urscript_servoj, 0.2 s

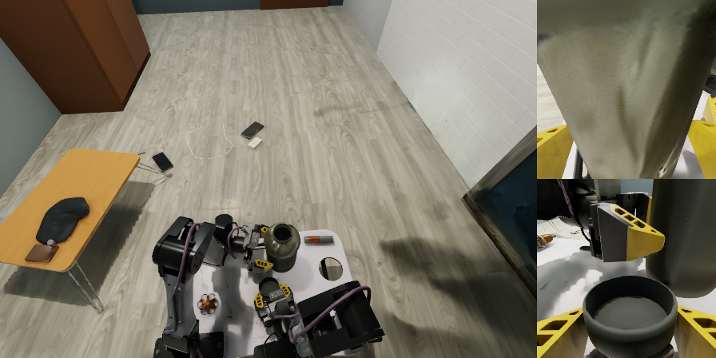R joints 101 101 14 20 79 65, 125 -18 39, 95 25 -17, 26 -96 3, 64. L joints -20 120 36 59 83 24, 247 -35 73, -24 -97 -5, -97 24 1, 94. Camera -92 -10 881, 62 -4 -78, -9 -100 -2
servoj([1.7589, 1.7595, 0.2483, 0.3474, 1.3828, 1.1303]) # right
rq_move(83) # right
servoj([-0.3502, 2.0885, 0.6316, 1.0334, 1.4537, 0.4145]) # left
rq_move(1) # left

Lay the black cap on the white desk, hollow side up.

servoj([1.7576, 1.7759, 0.2470, 0.3707, 1.3564, 1.1341]) # right
rq_move(194) # right
rq_move(40) # left
